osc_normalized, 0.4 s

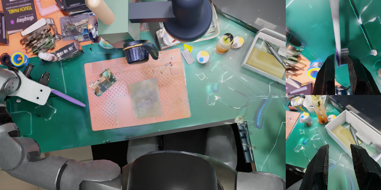R 168 -246 160, 72 39 -58, 41 -91 -10, 26. L 211 405 45, 5 12 -99, -91 42 0, 14. Camera 154 -12 865, 3 13 -99, 0 -99 -13

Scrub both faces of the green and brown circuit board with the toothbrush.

[0.020, 0.096, -0.036, 0.040, 0.014, 0.025, 0.37, -0.014, -0.133, 0.059, -0.052, -0.075, -0.048, 1.00]
